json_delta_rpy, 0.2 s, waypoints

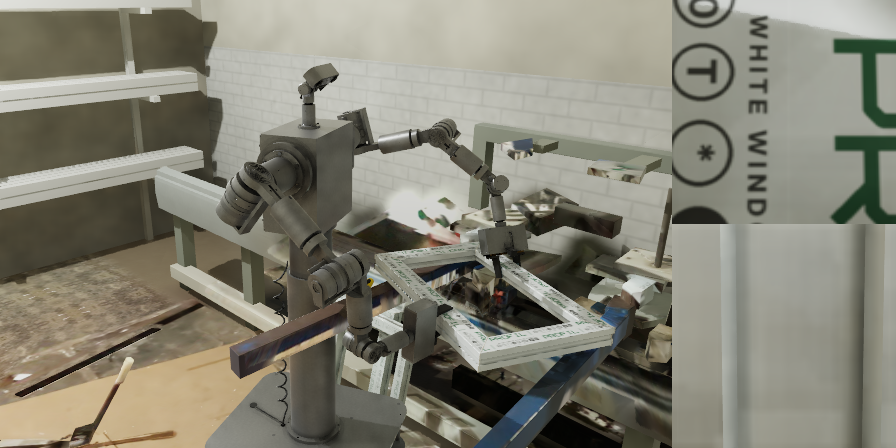R 475 -128 1020, 44 90 -1, 2 0 100, 53. L 598 249 1017, 28 -35 -89, -74 -67 3, 63. Base. Camera 755 -1623 1840, -35 87 -34, 93 37 0

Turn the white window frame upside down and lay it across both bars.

{"right": {"position": {"x": -2.0, "y": 2.6, "z": -3.2}, "rotation": {"roll": 0.2, "pitch": -0.3, "yaw": 0.2}, "grip": 0.14}, "left": {"position": {"x": -0.5, "y": 1.4, "z": -2.2}, "rotation": {"roll": 0.1, "pitch": 0.0, "yaw": 0.0}, "grip": 0.28}}
